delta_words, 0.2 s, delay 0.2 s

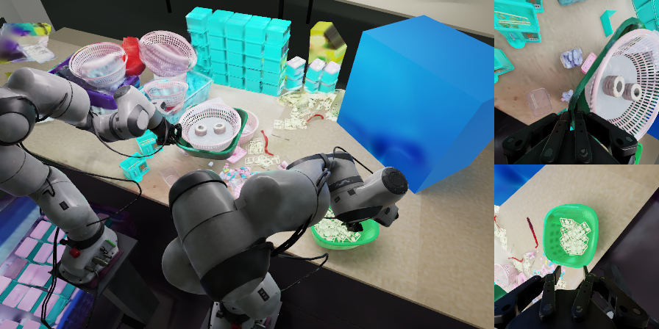R 325 868 521, -4 95 30, 15 30 -94, 53. L -296 915 911, 37 91 20, 82 -42 40, 7. Camera 1117, 0 76 65, 100 0 0

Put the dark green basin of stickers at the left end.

R right 56 down 72 near 39 tipnear 5 cw 4 tipright 1 open 2 L left 150 up 5 away 31 tipnear 1 ccw 3 tipright 1 close 6
